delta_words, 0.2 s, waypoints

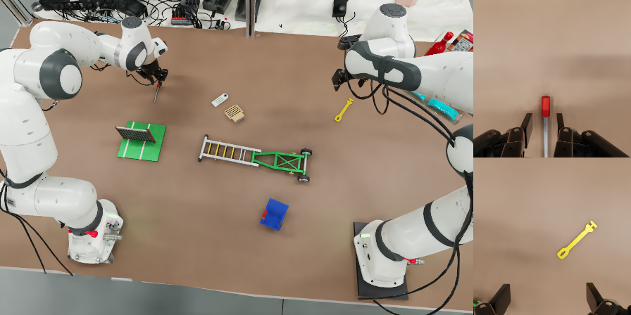R 421 930 681, 1 100 0, 98 -1 19, 88. L -353 1121 845, 1 100 4, 99 0 -14, 32. Camera 1162, 1 92 39, 100 -1 0

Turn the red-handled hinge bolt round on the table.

R right 0 open 1 L right 3 down 13 away 9 tipaway 1
